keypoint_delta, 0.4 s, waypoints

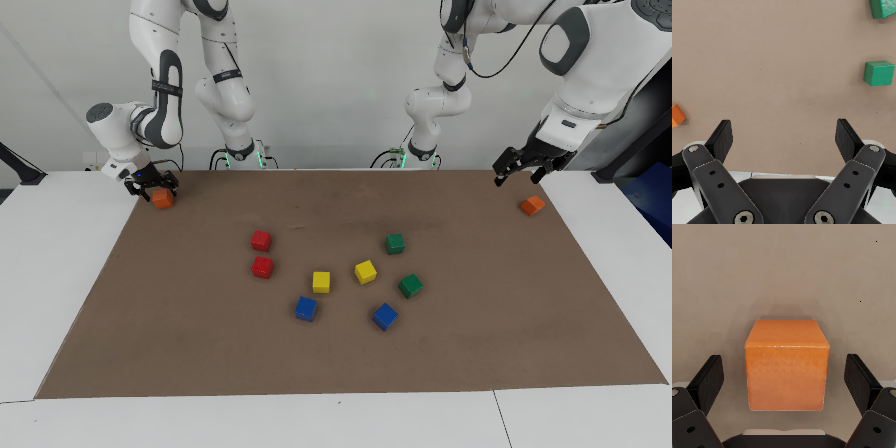R -615 761 652, 0 100 -1, -96 0 -30, 87. L 437 457 455, 2 100 5, -100 3 -8, 88. Camera 792, 2 81 58, 100 -2 0

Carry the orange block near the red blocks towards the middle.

R500503497500499501500499502
